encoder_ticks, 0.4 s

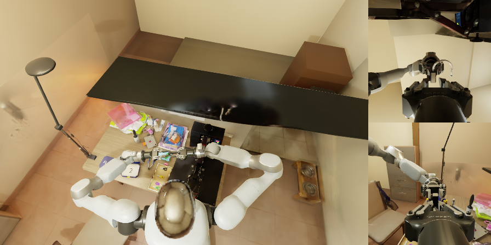R joints 33 40 -93 109 77 14 -27, 402 56 337, 5 97 -25, 100 -5 2, 14. L joints 21 -27 46 -90 98 33 -65, 403 59 352, -2 -97 23, 100 -2 3, 26. Camera -101 -20 1455, 56 -2 -83, -2 -100 1
2418,2504,986,3289,2925,2211,1737,14,2293,1740,2573,1019,3161,2421,1314,26

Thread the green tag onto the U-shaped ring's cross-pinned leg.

2418,2504,986,3289,2925,2211,1737,1,2302,1756,2571,1047,3133,2431,1262,28
